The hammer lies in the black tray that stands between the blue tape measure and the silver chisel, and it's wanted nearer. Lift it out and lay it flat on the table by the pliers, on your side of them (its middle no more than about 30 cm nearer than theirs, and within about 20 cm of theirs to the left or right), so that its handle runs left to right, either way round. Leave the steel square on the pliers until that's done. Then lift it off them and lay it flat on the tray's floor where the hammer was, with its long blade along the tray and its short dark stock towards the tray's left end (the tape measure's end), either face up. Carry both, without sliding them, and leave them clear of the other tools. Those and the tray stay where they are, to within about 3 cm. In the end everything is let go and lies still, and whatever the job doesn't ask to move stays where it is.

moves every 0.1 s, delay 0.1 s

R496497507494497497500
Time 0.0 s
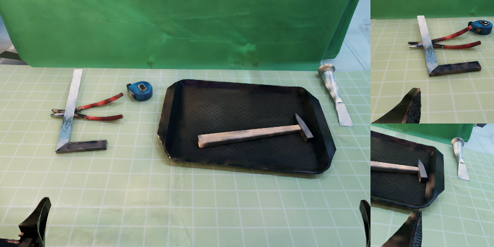C549 R586593292509528596596473499100 L435596296504527596600504494100

R492493514488493495500
R489492520484491492500
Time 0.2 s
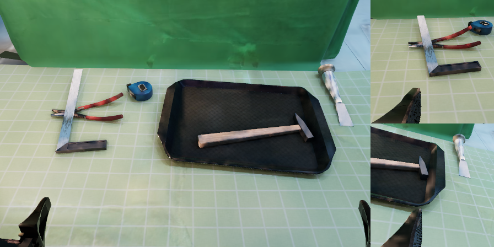C549 R585593294507536593596471504100 L435596296504527596600504494100

R488492523484489491500
R488497524483489490500
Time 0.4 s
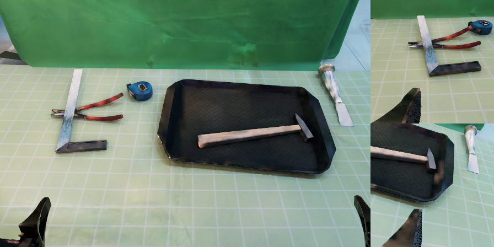C549 R583592298503545589594469513100 L435596296504527596600504494100

R489501524482488490500
R489505523481488489500
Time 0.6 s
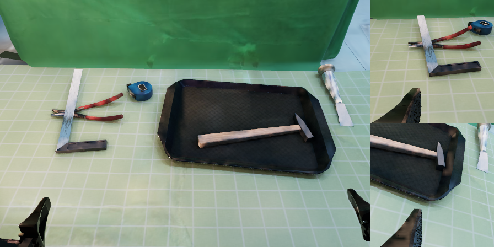C549 R582591301501551586592466519100 L435596296504527596600504494100

R489508521481487490500
R488509521481486491500
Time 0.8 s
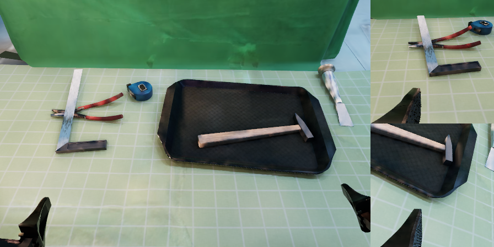C549 R580592305499561579588463530100 L435596296504527596600504494100

R487510520482485491500
R487510521482485492500
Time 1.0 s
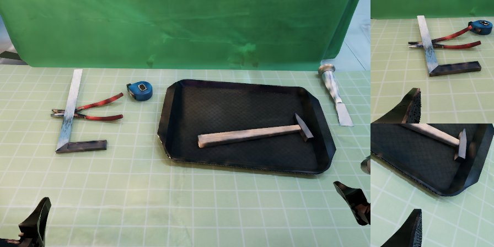C549 R578594309495571570582463543100 L435596296504527596600504494100

R487511521482485492500
R485512521483483492500
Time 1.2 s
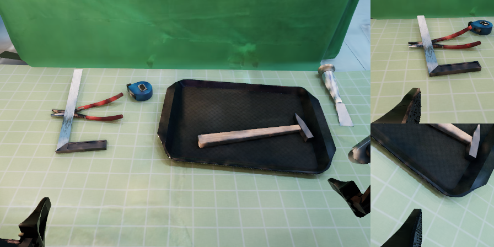C549 R576596313493578562577465553100 L435596296504527596600504494100

R485512521483482493500
R484512522484481493500
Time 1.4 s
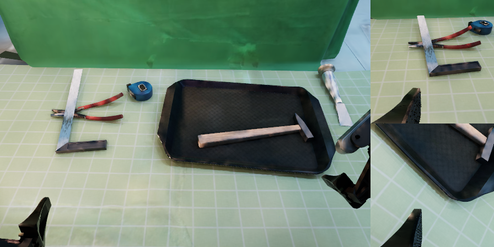C549 R574598317490584553570467564100 L435596296504527596600504494100

R483512522485481494500
R483512523486480494500
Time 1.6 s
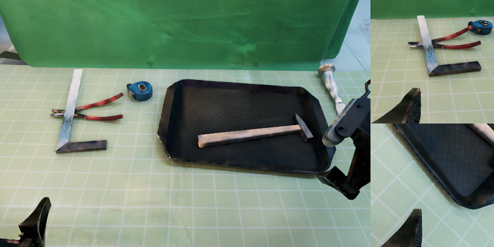C549 R572600320489588547564470571100 L435596296504527596600504494100

R483512523486479495500
R482513524487478495500
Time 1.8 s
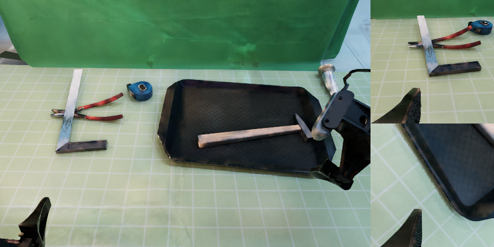C549 R569602325486592537552475582100 L435596296504527596600504494100

R481513525488478496500
R481513526490477497500
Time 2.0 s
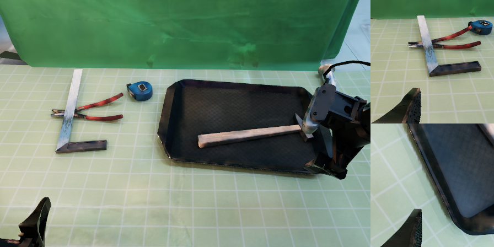C549 R567604330484594529541479589100 L435596296504527596600504494100

R481513527490477497500
R481513529492476498500
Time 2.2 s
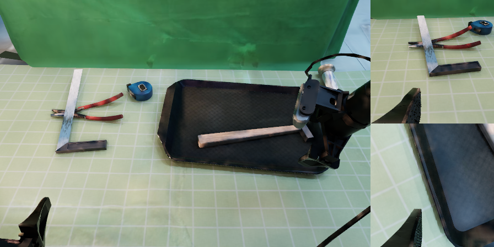C549 R564606335482596522529483594100 L435596296504527596600504494100

R480513529493475498500
R482512527495477499500
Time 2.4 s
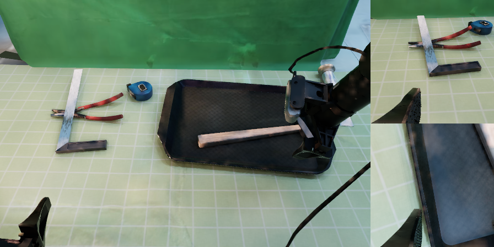C549 R562608341481597518516485598100 L435596296504527596600504494100

R484511523496479499500
R486509518497483500500
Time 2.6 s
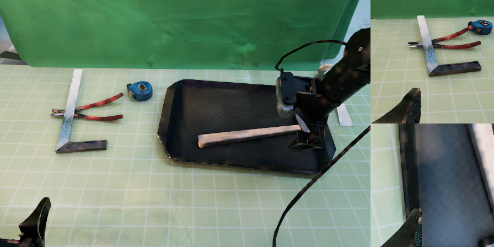C549 R560609345480597515508486599100 L435596296504527596600504494100

R489507511497488500500
R491506508498490500500
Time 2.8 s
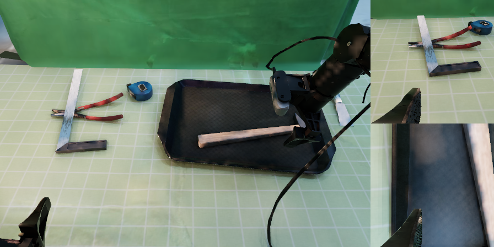C549 R559611348479597512499487599100 L435596296504527596600504494100

R491505507498491500500
R492505507499492500500
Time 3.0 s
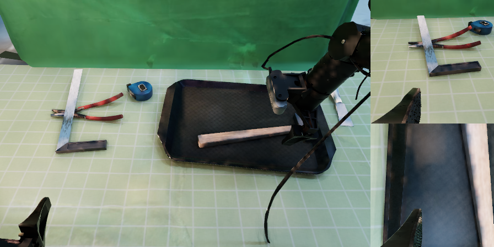C549 R558611350479597511495487599100 L435596296504527596600504494100

R492505506498492501500
R493504505498493501500
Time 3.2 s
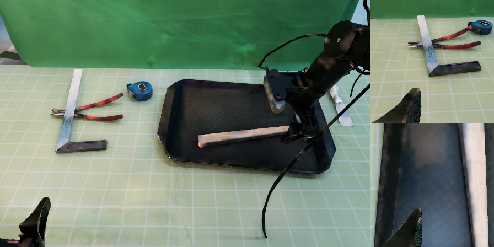C549 R557612351479597511493487599100 L435596296504527596600504494100

R493504505499493501500
R493504505499494501500
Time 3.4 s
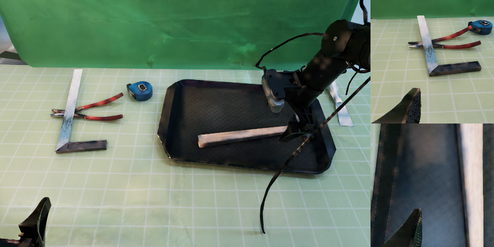C549 R557612352478597510490487599100 L435596296504527596600504494100

R494503503499494501500
R495503501498496500500
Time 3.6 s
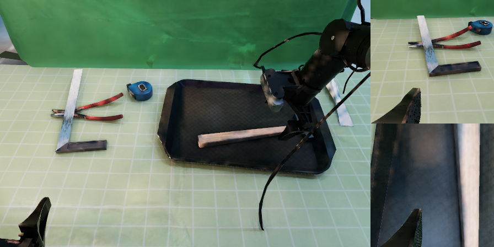C549 R556613354478597510487487598100 L435596296504527596600504494100

R495502498498497500500
R496502497
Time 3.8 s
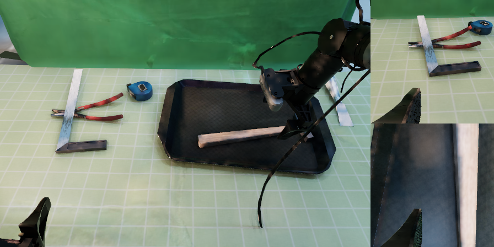C549 R556613354478597509486487598100 L435596296504527596600504494100

R497502497
R498502497
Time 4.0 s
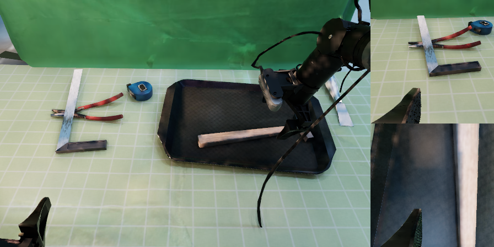C549 R556613353478597509486488598100 L435596296504527596600504494100

R498501498
R498501499
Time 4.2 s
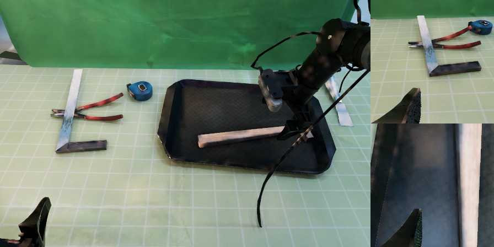C549 R555613353478597508485489598100 L435596296504527596600504494100

hold
hold
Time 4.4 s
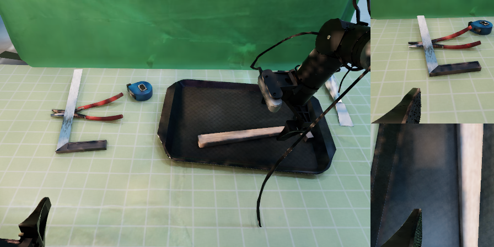C549 R555613353478597508485489598100 L435596296504527596600504494100

hold
hold
R497510503499500500460
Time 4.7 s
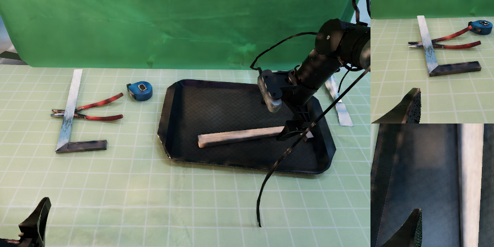C549 R555613353478597508484489598100 L435596296504527596600504494100

R495520505497499500460
R493531507496499500468
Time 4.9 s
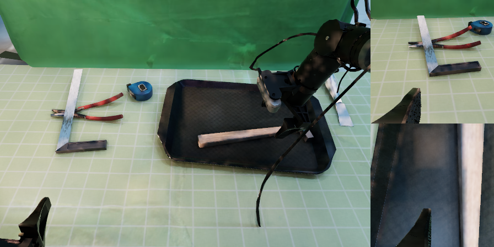C549 R555616353478597506484490598066 L435596296504527596600504494100

R493536507497499500487
R494531506
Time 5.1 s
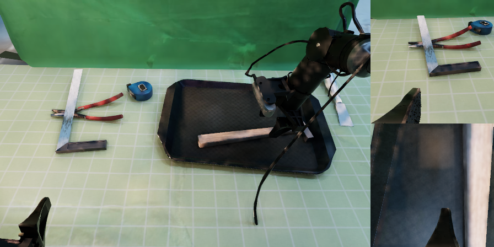C549 R553622354478598501483495598054 L435596296504527596600504494100

R496525506
R498518504
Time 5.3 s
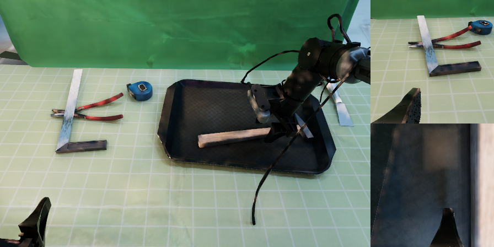C549 R552626355478597501483495598054 L435596296504527596600504494100

R499516502
R500511501
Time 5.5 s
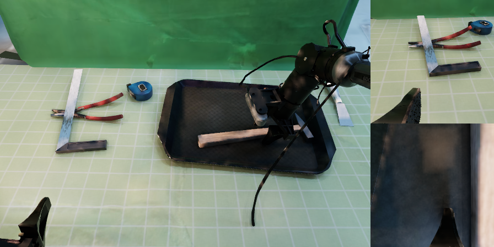C549 R552629355478597502483494598054 L435596296504527596600504494100

R500506501
R500503500500501499460
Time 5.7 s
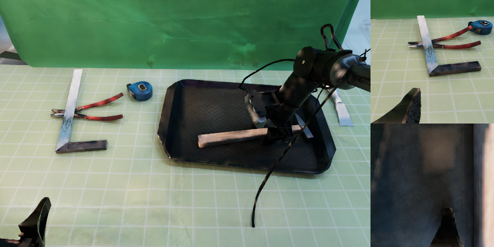C549 R552630355478597502483494598047 L435596296504527596600504494100

R500503500500501499460
R501502500500501500462
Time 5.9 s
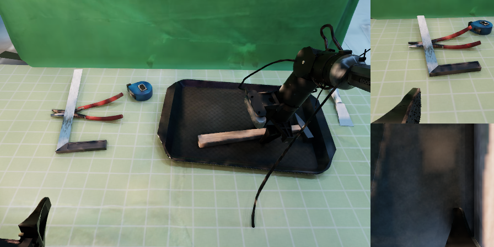C549 R552630355478597502482494598023 L435596296504527596600504494100

R502502501500501500478
R502502500500501499478
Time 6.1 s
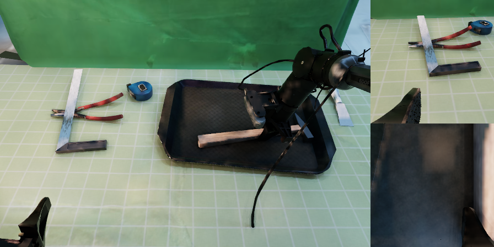C549 R552630355478597502482494598023 L435596296504527596600504494100

R501502500500501499478
R501492500
R501482500
R499471499501501500490
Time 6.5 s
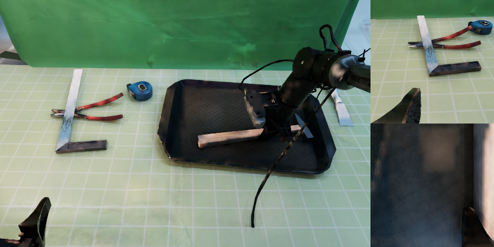C549 R552630355478598502483495598023 L435596296504527596600504494100

R496459499503500500490
R493452500505499501490
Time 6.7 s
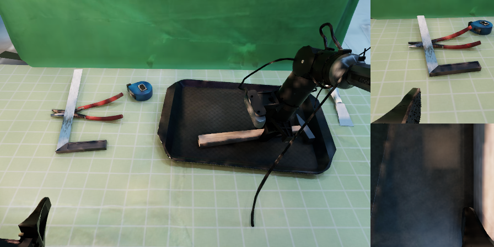C549 R552628354479598500484496599023 L435596296504527596600504494100

R490449500507499501490
R493460501506499501490
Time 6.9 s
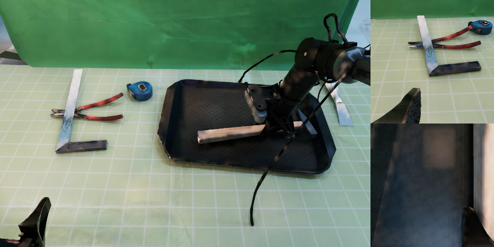C549 R551622354478598502483494598023 L435596296504527596600504494100

R496472502504499501490
R498481503503500501490
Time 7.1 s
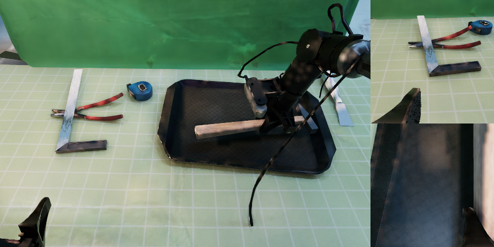C549 R549619353478597503483493598023 L435596296504527596600504494100

R499483503503500501490
R499484503503500501490
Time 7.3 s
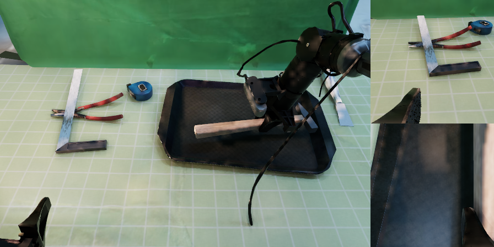C549 R549618353478597503483493598023 L435596296504527596600504494100

R499484503503500500490
R500486503503500500490
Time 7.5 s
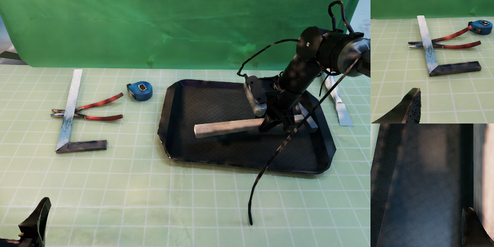C549 R549617354478597504483492598023 L435596296504527596600504494100

R500490502
R500495501
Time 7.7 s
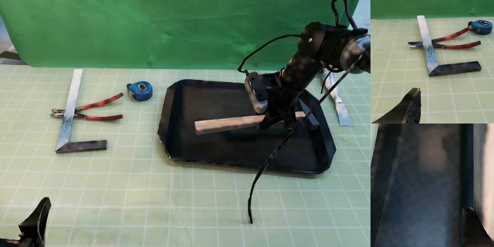C549 R549615354478597505483491598023 L435596296504527596600504494100

hold
hold
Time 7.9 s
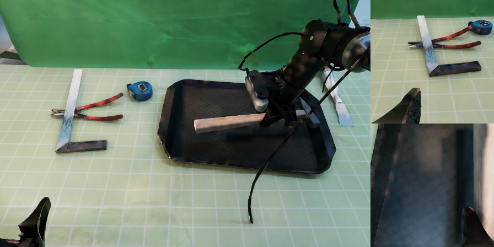C549 R549615354478597505483491598023 L435596296504527596600504494100

hold
R490500495
R479501489500501500490
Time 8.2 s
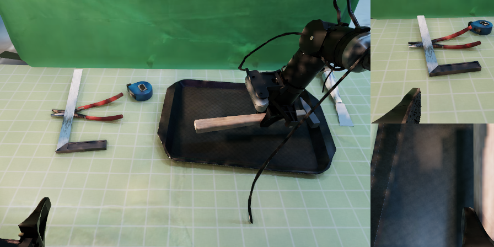C549 R549615354478597505483491598023 L435596296504527596600504494100

R468502484500502500490
R462504480500503501490
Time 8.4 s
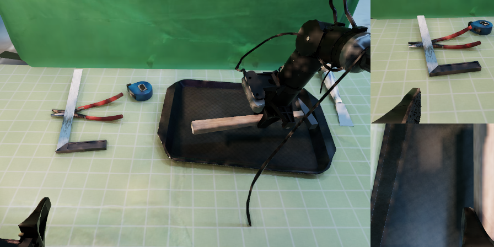C549 R543614350478598505484492598023 L435596296504527596600504494100

R461504481500503501490
R462504482500504500490
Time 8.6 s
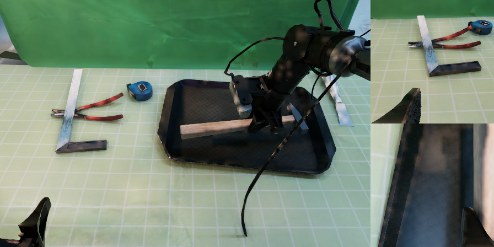C549 R536615347478598504485492599023 L435596296504527596600504494100

R462504482500504500490
R462504482500504500490
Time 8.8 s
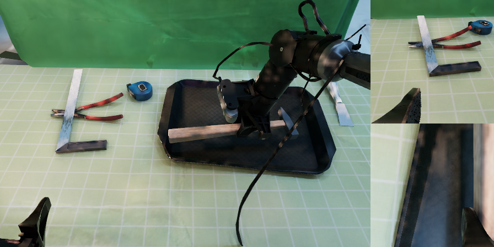C549 R531615344479598504486493599023 L435596296504527596600504494100

R462504482500504500490
R462504482501504500490
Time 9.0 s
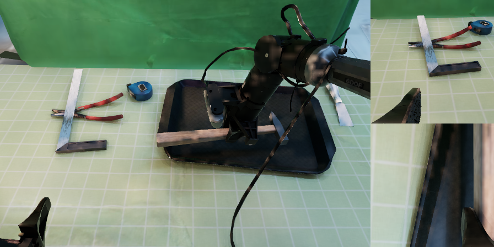C549 R523615340479598504488493599023 L435596296504527596600504494100

R462504482501504500490
R462504482501504500490
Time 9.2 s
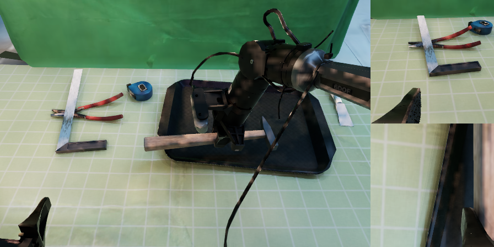C549 R518616338480598505490493599023 L435596296504527596600504494100

R462504482501504500490
R461505483501503500490
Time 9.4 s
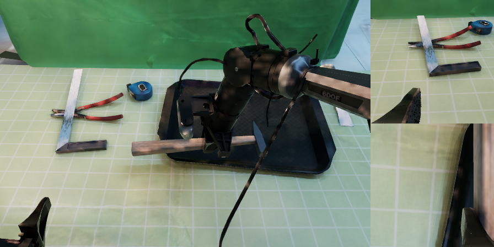C549 R512616334480598505491493599023 L435596296504527596600504494100

R460506484501503501490
R460507485500504501490
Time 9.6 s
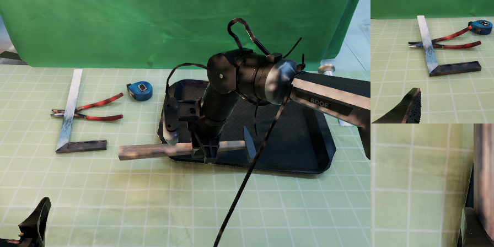C549 R504616330480598505493493600023 L435596296504527596600504494100

R460508484500504500490
R460507484500504500490
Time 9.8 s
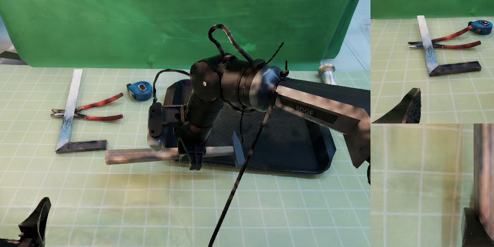C549 R499616328480598506495493600023 L435596296504527596600504494100

R461507482500503499490
R462508482500503499490
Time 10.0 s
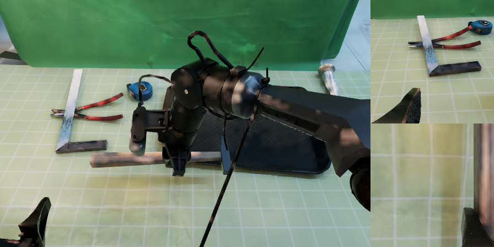C549 R490616324480598506497493600023 L435596296504527596600504494100

R462509482499503499490
R462509482499503499490
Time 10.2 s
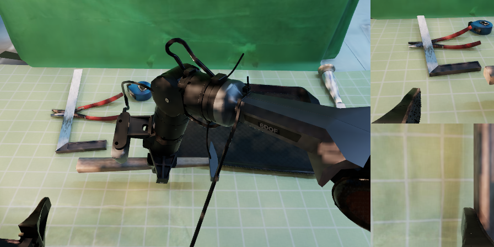C549 R484617321481598506498493600023 L435596296504527596600504494100

R466518484500503499490
R470526485500503499490
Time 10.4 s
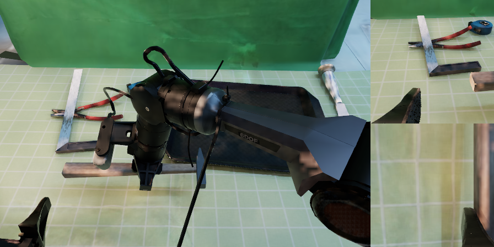C549 R479618319481598506499494600023 L435596296504527596600504494100

R481533491
R488535498
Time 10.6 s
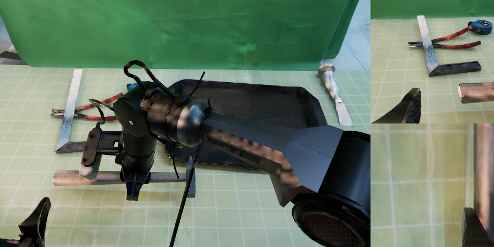C549 R475623315483598505501495600023 L435596296504527596600504494100

R493529503
R497525504
